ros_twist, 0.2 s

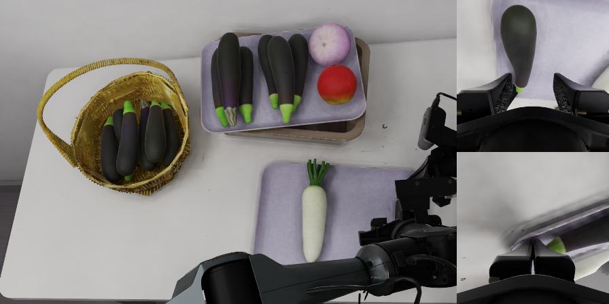R 322 -185 18, -5 61 -79, -90 31 30, 0. L 225 -143 67, 41 0 -91, -3 100 -2, 51. Camera 0 3 863, 42 16 -89, 3 -99 -17

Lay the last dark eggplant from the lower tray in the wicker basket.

right_twist: {linear: {x: 0.000, y: 0.000, z: 0.000}, angular: {x: 0.00, y: 0.00, z: 0.00}}
right_gripper: {position: 0.000}
left_twist: {linear: {x: -0.024, y: -0.053, z: -0.014}, angular: {x: 0.03, y: -0.02, z: -0.02}}
left_gripper: {position: 0.052}
